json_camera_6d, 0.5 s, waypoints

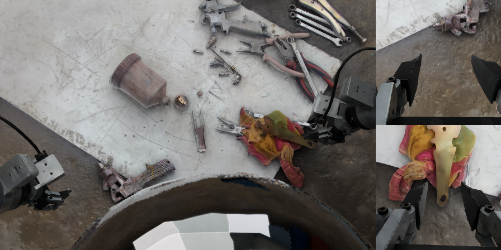R 275 11 1177, -40 20 89, 29 -90 33, 37. L -263 115 1080, 28 1 96, 54 82 -16, 56. Camera 1249, 0 -21 -98
{"right": {"position": [0.275, 0.011, 1.177], "rotation": [-0.870, -0.389, -0.303, 0.288, -0.900, 0.329], "gripper": 0.037}, "left": {"position": [-0.263, 0.115, 1.080], "rotation": [0.792, -0.567, -0.226, 0.544, 0.824, -0.162], "gripper": 0.056}}

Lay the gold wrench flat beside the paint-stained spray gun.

{"right": {"position": [0.290, 0.033, 1.223], "rotation": [-0.877, -0.378, -0.296, 0.273, -0.900, 0.340], "gripper": 0.034}, "left": {"position": [-0.263, 0.115, 1.080], "rotation": [0.792, -0.567, -0.226, 0.544, 0.823, -0.163], "gripper": 0.057}}
